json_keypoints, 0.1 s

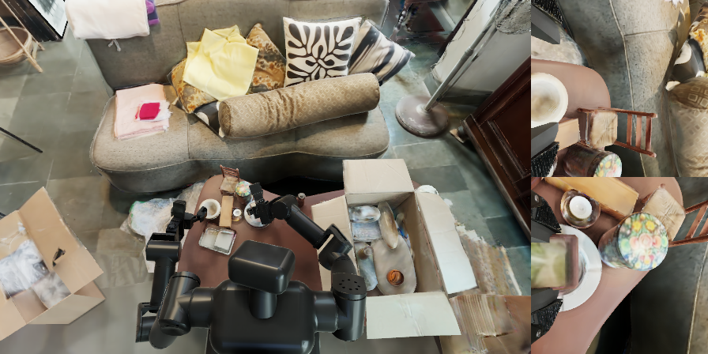R 480 48 144, 43 16 -89, 37 -93 1, 46. L 461 349 215, 80 -11 -59, -16 -99 -3, 82. Camera -32 -10 1491, 45 2 -89, 3 -100 0
{"right": {"points": [428.6, 29.1, 251.0, 468.0, 79.2, 144.1, 492.2, 17.6, 144.6]}, "left": {"points": [365.6, 362.2, 286.7, 453.2, 298.5, 214.0, 469.1, 399.6, 216.7]}}

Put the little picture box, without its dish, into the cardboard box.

{"right": {"points": [432.4, 29.5, 263.6, 475.2, 74.9, 157.6, 495.0, 24.5, 157.8]}, "left": {"points": [365.7, 362.2, 286.8, 453.2, 298.5, 214.1, 469.2, 399.6, 216.8]}}
